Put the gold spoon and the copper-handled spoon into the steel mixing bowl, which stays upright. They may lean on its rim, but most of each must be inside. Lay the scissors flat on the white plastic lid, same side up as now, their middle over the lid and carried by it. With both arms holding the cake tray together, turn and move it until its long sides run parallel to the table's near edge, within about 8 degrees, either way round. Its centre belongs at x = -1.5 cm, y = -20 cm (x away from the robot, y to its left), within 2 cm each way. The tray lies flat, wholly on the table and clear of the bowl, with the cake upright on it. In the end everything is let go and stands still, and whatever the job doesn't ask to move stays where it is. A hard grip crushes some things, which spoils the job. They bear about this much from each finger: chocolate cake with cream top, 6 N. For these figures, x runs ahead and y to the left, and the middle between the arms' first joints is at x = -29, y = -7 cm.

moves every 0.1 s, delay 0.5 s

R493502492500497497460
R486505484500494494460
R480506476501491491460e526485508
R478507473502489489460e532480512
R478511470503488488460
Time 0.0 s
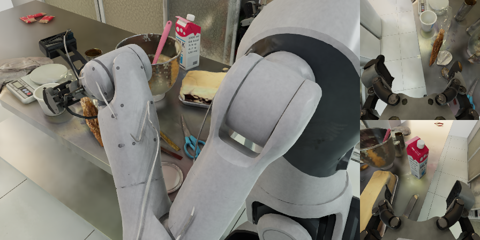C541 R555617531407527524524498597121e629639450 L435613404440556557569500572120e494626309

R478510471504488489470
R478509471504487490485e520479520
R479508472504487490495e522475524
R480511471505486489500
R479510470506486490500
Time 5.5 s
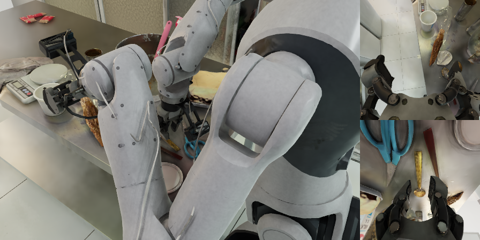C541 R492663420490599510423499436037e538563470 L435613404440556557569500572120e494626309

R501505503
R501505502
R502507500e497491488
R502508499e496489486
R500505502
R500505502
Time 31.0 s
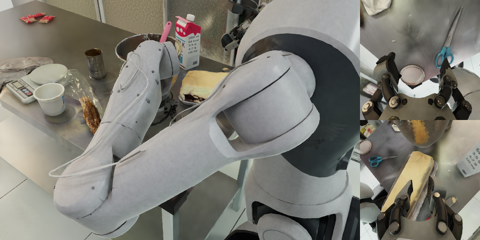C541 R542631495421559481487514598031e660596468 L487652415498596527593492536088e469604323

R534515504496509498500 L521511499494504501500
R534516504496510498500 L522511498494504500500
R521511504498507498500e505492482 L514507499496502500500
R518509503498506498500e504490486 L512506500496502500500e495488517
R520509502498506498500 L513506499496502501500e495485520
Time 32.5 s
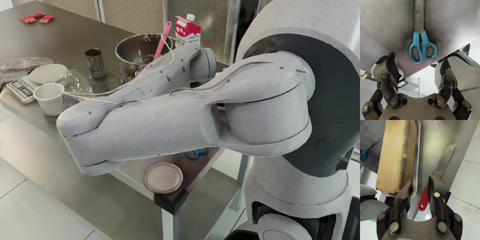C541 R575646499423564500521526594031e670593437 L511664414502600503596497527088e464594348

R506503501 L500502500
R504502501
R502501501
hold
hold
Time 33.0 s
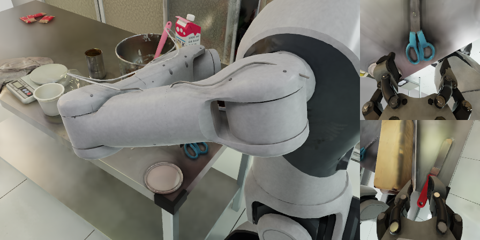C541 R578648499424564501524527593031e670591435 L513665414501600501596499527088e464590352

L500502500
L500505501
L501506501
L501507500e500495504
L501507500e499493504
L499506500
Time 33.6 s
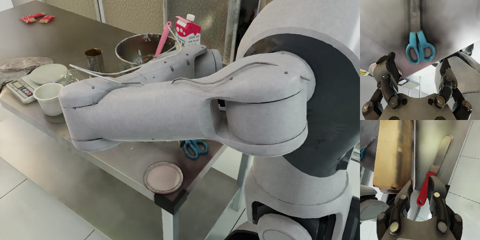C541 R579648499424565502525527593031e670591434 L513666414500600500596500527088e464589354

L499506501
L500506500
L501507500
L501507500
L501506500
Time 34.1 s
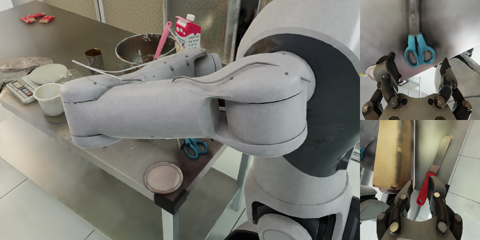C541 R579648500424565502525527593031e670591434 L513669414500600500596500527088e464588355

L501505499
L501504500e500497502
L500504500e500497502
L499504500
L500504500
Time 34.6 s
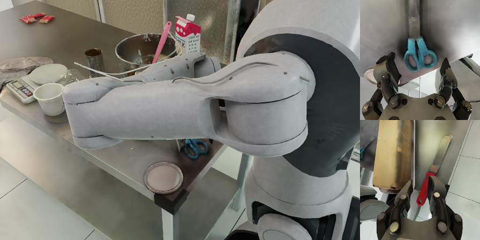C541 R579648500424565502525527593031e670591434 L513672415500600500596500527088e464589355

L501504500
L501504500
L500500500
hold
L500499500
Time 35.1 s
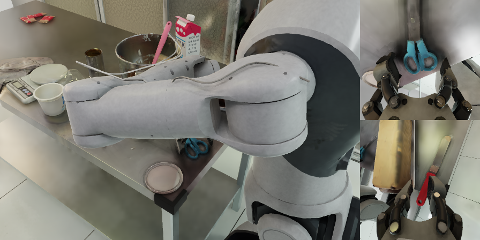C541 R579648500424565502525527593031e670591434 L513674415500600500596500527088e464589356

L500499499
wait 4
L500499500500500500460
L500499500500500500460
L500500500500500500460
L501501499500500500460
L501501499500500500460
L501501499500500500460
L501493499500502499490
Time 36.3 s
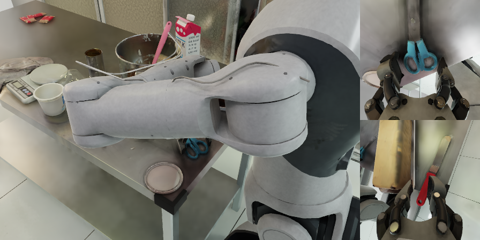C541 R579648500424565502525527593031e670591434 L513673415500600500596500527069e464589356

L501485500500505498490
L497482500500512497490
L495484500501517496490
L489487493501518497490
L486489488501519498490
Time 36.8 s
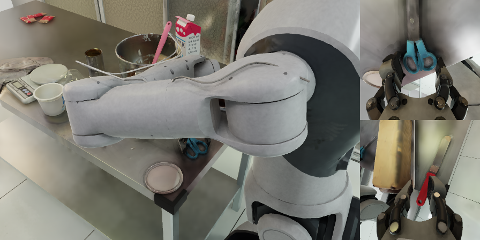C541 R579648500424565502525527593031e670591434 L514673414500600500597500526069e464588355

L480492481501519500490e493476480
L477494478501519501490e493475476
L474496475501519502490
L473498475501518502490
L474499473501517502490
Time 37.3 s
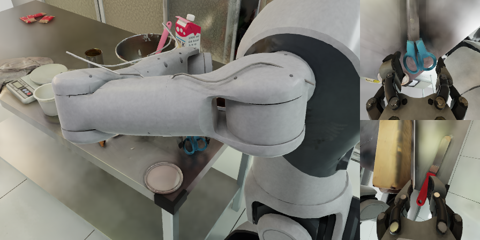C541 R579648500424565502525527593031e670591434 L511666411507600499600493496069e461581350

L474500474502517502490
L475500473501517501490
L474500473501516501490
L474500474501516502490
L476501474501515502490
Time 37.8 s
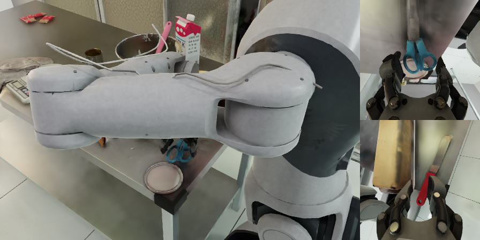C541 R579648500424565502525527593031e670591434 L500665398505600498592494461069e459572336

L485500484501509501490
L488500487501508501490
L487501488501510501490
L487501486500508501490
L489501489501507501490
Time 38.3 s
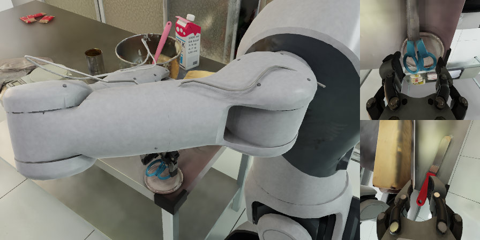C541 R579648500424565502525527593031e670591434 L488666384503600498575497434069e461568320

L492503494501506501490
L495505496501505501490
L497506497501504501490
L498506496500503501490
L498505497500503500490
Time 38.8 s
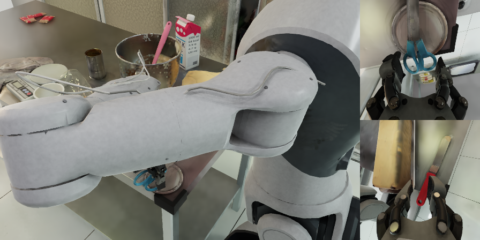C541 R579648500424565502525527593031e670591434 L482666377502600499564498424069e463568311

L497504498501504500490
L496504498501504501490
L498503498
hold
hold
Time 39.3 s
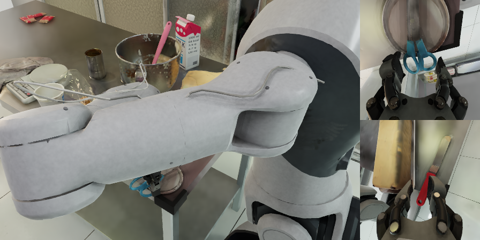C541 R579648500424565502525527593031e670591434 L481669375501600499559499419069e464568309

hold
hold
L499500501500500500520
L500500501500500500520
L500499501500500500517
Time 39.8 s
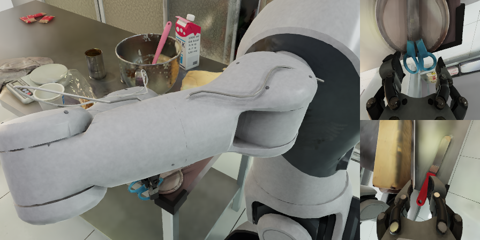C541 R579648500424565502525527593031e670591434 L480670375500600500556500417069e465569308

hold
L500488501
L500477501500502499500
L501465515502507497500
L503459528504510496500
L500473522503507499500
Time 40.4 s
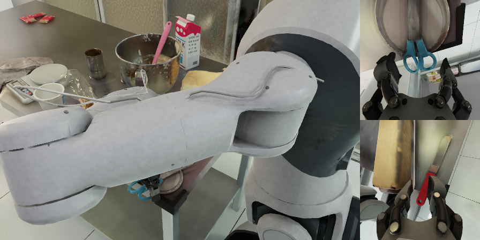C541 R579648500424565502525527593031e670591434 L480670375500600500556500417087e465568308

L497490509
hold
hold
hold
R499502499499500499485 L503500510502502500460
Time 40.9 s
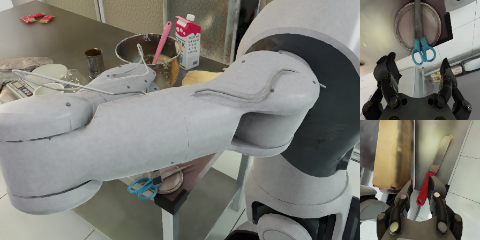C541 R579648500424565502525527593031e670591434 L481656381505600502547500412087e465564308

R499503499499499498485 L507501521503505500460
R498506499498498496489 L510502529504507499460
R498508499497498494500 L510502532504508499462
R497510499496497493500 L510502533504508499473
R497511499496496492500 L511501533504508499487
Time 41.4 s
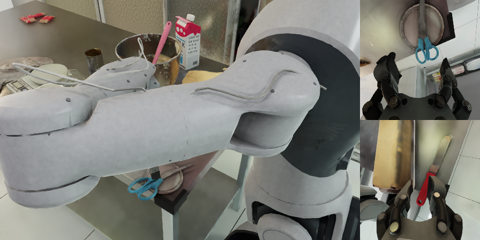C541 R579648500424565502525527593027e670591436 L482656383505600503546500411075e464563311

R497511499496496491500 L512502532504508500500
R496511498497496491500 L512502532504508500500
R496510499497496492500 L513502533504508499500e497498533
R496510498496496492500 L512502533503508499500e499497533
R496510499496496491500 L510503532503509500500
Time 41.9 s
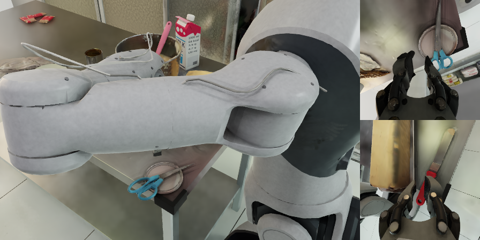C541 R578652500431572496525529592016e670589443 L486657398507599509534506406018e461564324

R496510498497495491500 L511503532504509500500
R496509498497495492500 L513503532504509500500
R496508498496496492500e490490529 L514503532503509500500e504499532
R495507499496497491500e488490529 L514503532503509500500e506496533
R496507499497496490500 L512503532503509500500
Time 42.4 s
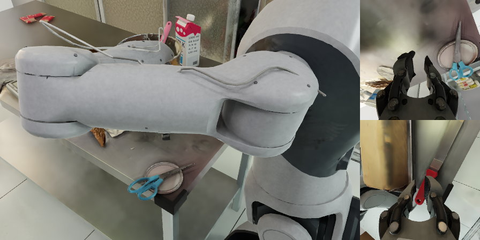C541 R576657499443581487524531592016e668586456 L492658414509599514519512403018e459564339

R496506498497495491500 L511503532503508500500
R496505499497496492500 L513503532504508500500
R497504499498497491500 L514502531504509500500e511494530
R498503498498497491500 L515502531503509500500e513490532
R498501498499497495500 L505501519502505502500
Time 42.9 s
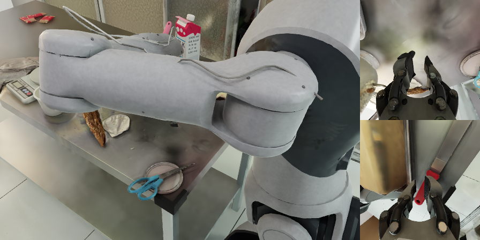C541 R575661499457588479523533591016e663583469 L498659430512598518503518402018e461565354

R501499498500498495500 L505502516502504501500
R503499497499499494500 L506502518502505500500e511492519
R501498496499498495500 L509502519502506500500e513488522
R501498497500498497500 L502501511501504502500
R503497497500499497500 L502501509501503501500
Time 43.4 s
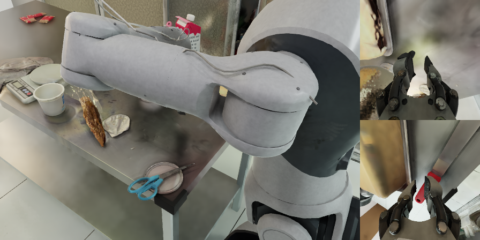C541 R573663498470592474522534591016e658581478 L505660445514597522490523403018e466564367

R504497496500500497500 L503501510501503501500
R504497496501500497500e500493501 L504501509501503501500e510489513
R504497496e500492501 L505501507e511486513
R503498496500499498500 L500501506500502501500
R503498496 L500501506501502501500
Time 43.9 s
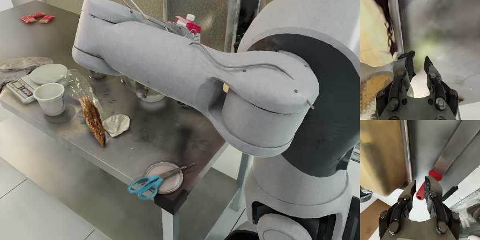C541 R575662497478594473524532592016e656580481 L507660452515596523482526405018e470561374

R503498496500500498500 L501500506501502501500
R503498497 L503501505501502500500e508492508
R502498498500499498500 L502501504e509490508
R502499498
R500499498
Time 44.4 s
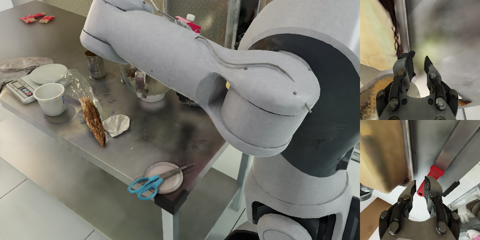C541 R576661496482595474524530592016e656579481 L509661456515596524478527406018e474558378

hold
hold
hold
R499501498 L501501503
R499502496 L502502505
